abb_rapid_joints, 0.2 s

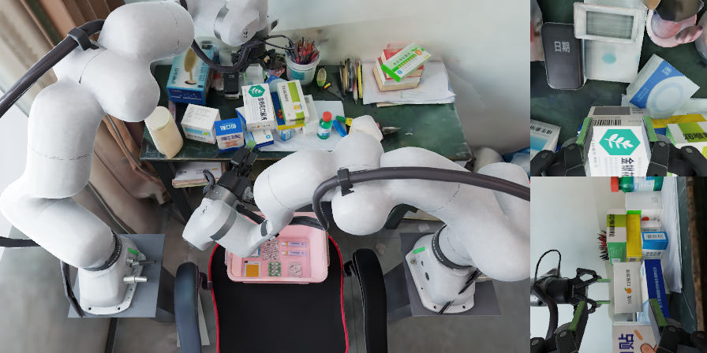R joints 77 63 11 -78 -80 69 -126, 318 67 92, 88 -48 1, -1 -3 -100, 70. L joints -32 38 -4 -84 3 121 -42, 582 65 126, -1 1 -100, 13 -99 -1, 59. Camera -264 27 1083, 44 0 -90, 0 -100 -1
T_ROB_R: MoveAbsJ [76.6,63.3,11.4,-77.7,-80.3,69.0,-125.7], vmax, fine, tool0;
T_ROB_R: g_MoveTo 70.5;
T_ROB_L: MoveAbsJ [-32.2,37.9,-3.9,-84.3,2.8,121.4,-41.8], vmax, fine, tool0;
T_ROB_L: g_MoveTo 58.6;

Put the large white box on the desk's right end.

T_ROB_R: MoveAbsJ [75.8,64.7,11.1,-77.7,-81.3,70.3,-124.6], vmax, fine, tool0;
T_ROB_L: MoveAbsJ [-32.3,38.6,-3.8,-85.2,3.2,123.6,-42.1], vmax, fine, tool0;
T_ROB_L: g_MoveTo 43.5;
